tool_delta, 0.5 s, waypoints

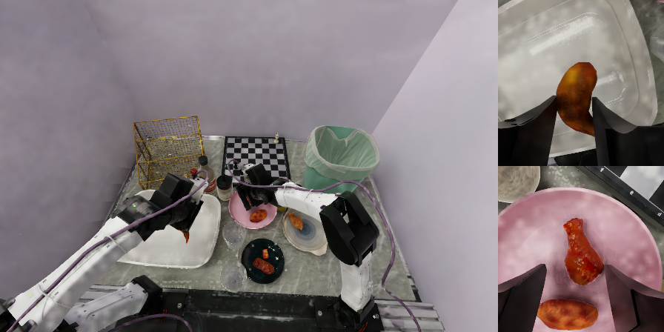R 33 772 451, -33 81 49, 83 0 56, 66. L -186 641 305, 12 84 53, 88 16 -45, 37. Camera 809, 2 77 63, 100 -3 0

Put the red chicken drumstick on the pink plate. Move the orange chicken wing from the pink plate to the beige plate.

R519489452521498465501 L500500500500500500496
